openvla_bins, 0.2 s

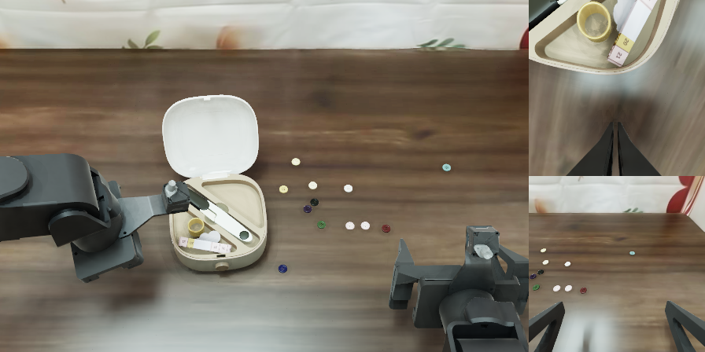R 210 84 775, -1 -58 81, 100 -1 0, 99. L -163 98 803, 19 47 86, 31 80 -51, 4. Camera 770, 0 -52 -85

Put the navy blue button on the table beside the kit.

128 128 128 128 128 128 252 149 119 111 127 119 119 55
